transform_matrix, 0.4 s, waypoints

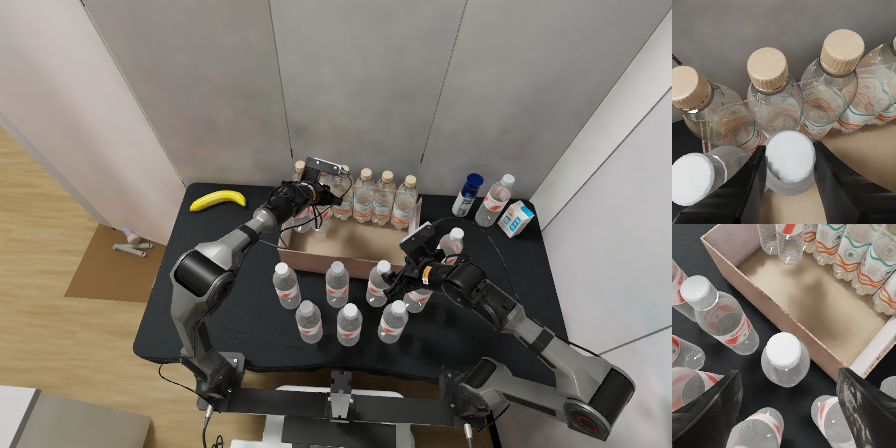R 217 -114 258, 46 42 -78, 66 -75 -1, 63. L 460 91 222, 66 -17 -73, -28 -96 -4, 32. Camera -163 2 1057, 53 4 -85, 6 -100 0
right matrix: 0.591 0.663 0.459 0.217 0.514 -0.748 0.420 -0.114 0.621 -0.012 -0.783 0.258; gripper: 0.063
left matrix: 0.693 -0.278 0.665 0.460 -0.226 -0.960 -0.166 0.091 0.684 -0.035 -0.728 0.222; gripper: 0.032

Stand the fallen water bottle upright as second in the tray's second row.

right matrix: 0.584 0.667 0.463 0.217 0.517 -0.745 0.421 -0.114 0.626 -0.007 -0.780 0.258; gripper: 0.062
left matrix: 0.705 -0.285 0.649 0.468 -0.219 -0.959 -0.182 0.095 0.674 -0.014 -0.739 0.216; gripper: 0.046
